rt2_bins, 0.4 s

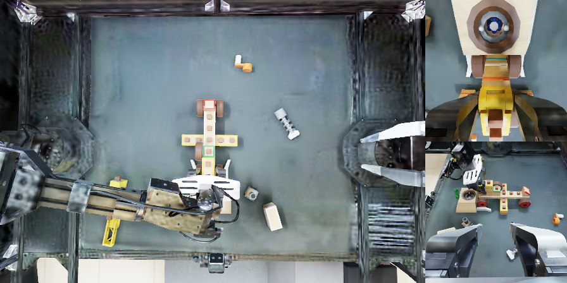R -2 -259 316, 0 80 -61, 100 1 0, 36. L -52 23 91, 25 -1 -97, 0 100 -1, 31. Camera -1 1 700, 4 2 -100, 1 -100 -2

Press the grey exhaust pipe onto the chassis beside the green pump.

0 128 128 128 127 128 128 109 129 128 128 129 129 129 73
